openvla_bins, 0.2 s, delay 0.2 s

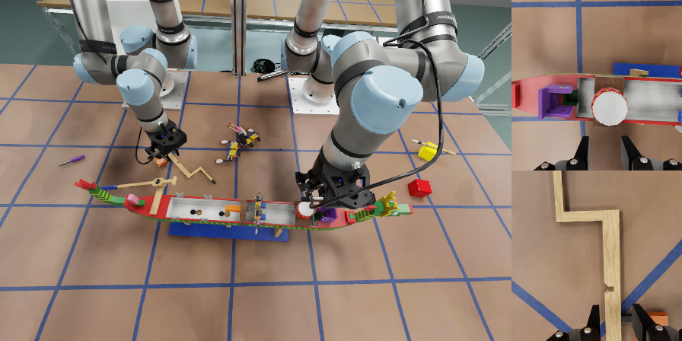R -304 -55 780, -5 50 87, -71 59 -38, 31. L 147 56 540, -6 49 87, -100 -1 -7, 30. Camera 706, 6 -50 -86

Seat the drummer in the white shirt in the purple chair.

134 127 128 129 128 128 88 128 128 128 128 128 128 85
